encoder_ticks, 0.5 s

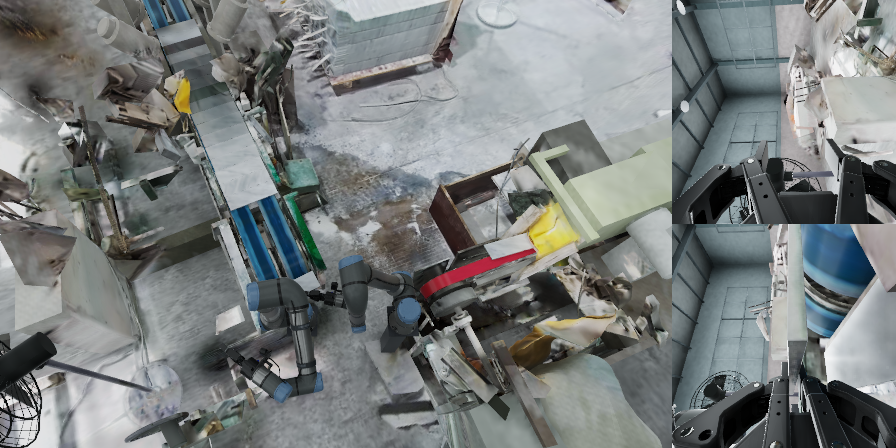R joints 7 -131 -143 -83 -70 -92, 154 261 311, 22 98 3, 0 3 -100, 11. L joints 100 -92 -113 25 -45 90, -239 555 831, 57 82 0, -1 1 -100, 60. Camera -584 147 2627, 45 -2 -89, -1 -100 2
2132,553,420,1103,1254,1005,11,3185,999,761,2331,1536,3073,60

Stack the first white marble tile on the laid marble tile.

2179,396,431,1258,1294,1000,0,3185,999,761,2331,1536,3073,60
